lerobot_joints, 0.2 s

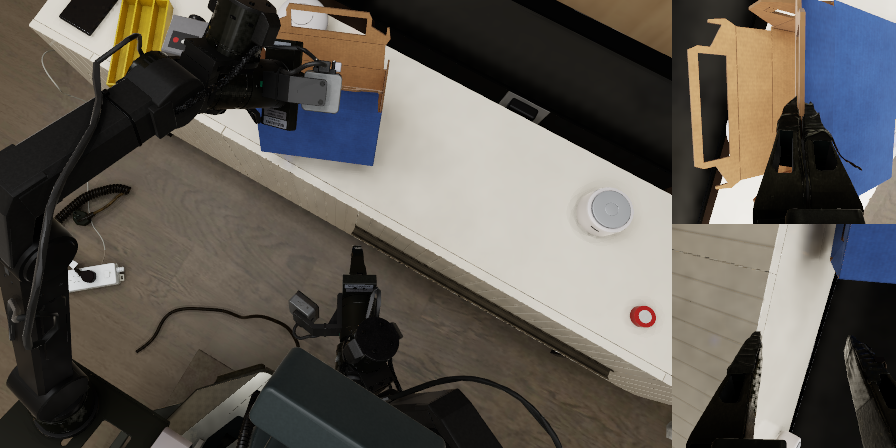R joints 55 128 -52 -77 -32 -103, 371 58 78, 77 45 -44, 39 21 90, 50. L joints -11 100 -109 29 -12 65, 526 217 249, 60 -37 -71, -80 -34 -50, 2. Camera 277 43 869, 15 9 -98, 51 -86 0
{"right_j1.pos": 55.2, "right_j2.pos": 127.9, "right_j3.pos": -52.5, "right_j4.pos": -77.4, "right_j5.pos": -32.0, "right_j6.pos": -103.1, "right_grip.pos": 49, "left_j1.pos": -10.7, "left_j2.pos": 100.2, "left_j3.pos": -109.0, "left_j4.pos": 29.1, "left_j5.pos": -11.6, "left_j6.pos": 65.0, "left_grip.pos": 2}

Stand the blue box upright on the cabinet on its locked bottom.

{"right_j1.pos": 55.1, "right_j2.pos": 129.9, "right_j3.pos": -55.5, "right_j4.pos": -78.1, "right_j5.pos": -31.6, "right_j6.pos": -104.0, "right_grip.pos": 50, "left_j1.pos": -11.5, "left_j2.pos": 98.4, "left_j3.pos": -104.6, "left_j4.pos": 26.2, "left_j5.pos": -10.6, "left_j6.pos": 64.5, "left_grip.pos": 0}
